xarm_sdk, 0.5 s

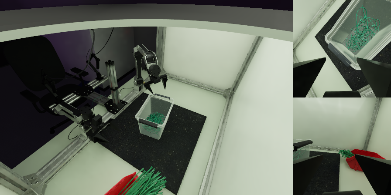R 243 -287 177, 100 3 -6, 4 -99 11, 88. L 285 140 222, 35 7 -93, -62 -73 -29, 87. Camera 632 -569 820, -41 65 -64, 85 53 0
right.set_servo_cartesian([242.7, -286.7, 177.2, 118.0, -83.0, 64.1])
right.set_gripper_position(850)
left.set_servo_cartesian([285.2, 140.4, 222.2, -162.7, -12.4, -44.1])
left.set_gripper_position(843)

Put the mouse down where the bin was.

left.set_servo_cartesian([284.9, 212.9, 220.0, -167.9, -18.7, -21.9])
left.set_gripper_position(850)
